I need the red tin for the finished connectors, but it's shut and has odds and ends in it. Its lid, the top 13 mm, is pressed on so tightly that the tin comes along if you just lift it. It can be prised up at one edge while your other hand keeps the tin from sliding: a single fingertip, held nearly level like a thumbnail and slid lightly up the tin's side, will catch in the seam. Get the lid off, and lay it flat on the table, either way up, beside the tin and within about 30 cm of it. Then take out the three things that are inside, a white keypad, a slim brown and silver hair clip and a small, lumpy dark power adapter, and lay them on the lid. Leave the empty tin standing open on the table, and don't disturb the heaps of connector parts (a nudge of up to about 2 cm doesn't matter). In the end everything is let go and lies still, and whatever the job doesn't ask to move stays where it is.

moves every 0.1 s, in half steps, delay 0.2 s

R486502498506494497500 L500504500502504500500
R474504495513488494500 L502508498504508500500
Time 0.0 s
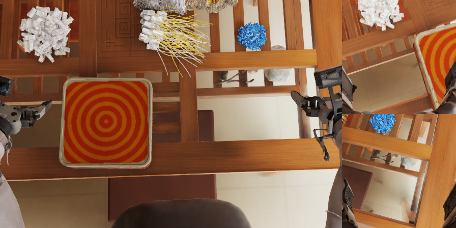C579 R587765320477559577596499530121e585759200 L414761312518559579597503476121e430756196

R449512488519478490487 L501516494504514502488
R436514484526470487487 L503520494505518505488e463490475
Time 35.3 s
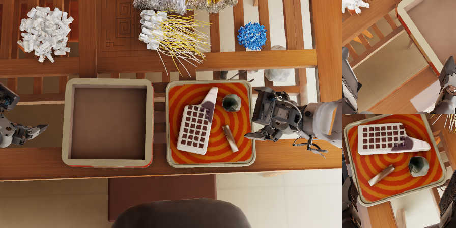C579 R547772303423561519524500597110e630709223 L414770302539569561584500446107e371685199

hold
hold
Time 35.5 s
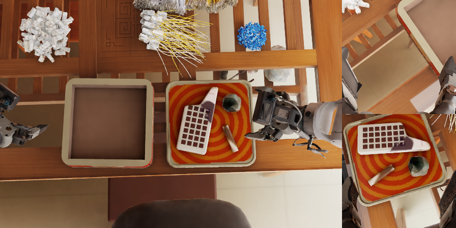C579 R547772303423561519524500597110e630709223 L414770302539569561584500446107e371685199

hold
hold
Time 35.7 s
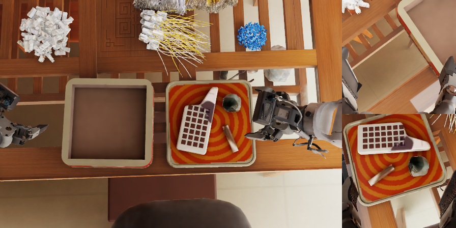C579 R547772303423561519524500597110e630709223 L414770302539569561584500446107e371685199

hold
hold
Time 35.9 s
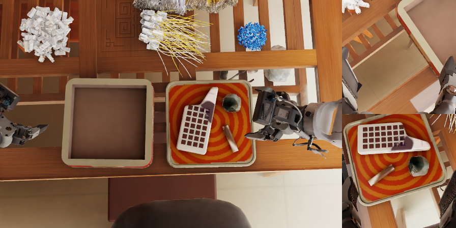C579 R547772303423561519524500597110e630709223 L414770302539569561584500446107e371685199

hold
hold
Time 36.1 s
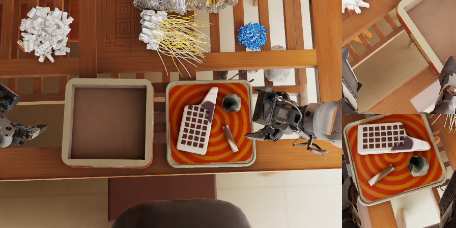C579 R547772303423561519524500597110e630709223 L414770302539569561584500446107e371685199

hold
hold
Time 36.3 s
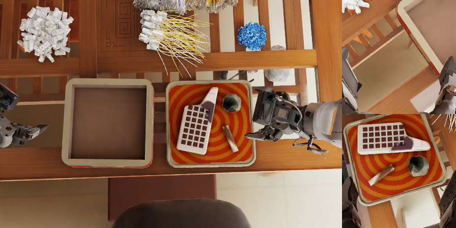C579 R547772303423561519524500597110e630709223 L414770302539569561584500446107e371685199

done
